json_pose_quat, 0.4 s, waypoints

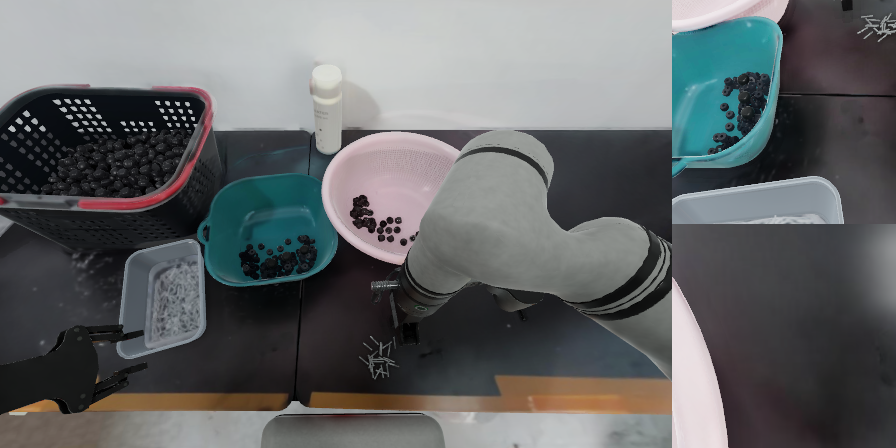R 236 -49 28, 0 0 -100, -100 -8 0, 0. L 180 310 99, 39 -49 -78, -92 -26 -30, 34. Camera 127 46 499, 53 0 -85, 0 -100 0
{"right": {"position": [0.236, -0.049, 0.028], "rotation": [0.001, 0.736, -0.677, 0.001], "gripper": 0.000}, "left": {"position": [0.180, 0.310, 0.099], "rotation": [0.065, 0.725, -0.603, 0.326], "gripper": 0.034}}

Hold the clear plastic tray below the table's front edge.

{"right": {"position": [0.236, -0.037, 0.025], "rotation": [0.000, 0.727, -0.687, 0.001]}, "left": {"rotation": [0.065, 0.726, -0.602, 0.325], "gripper": 0.033}}
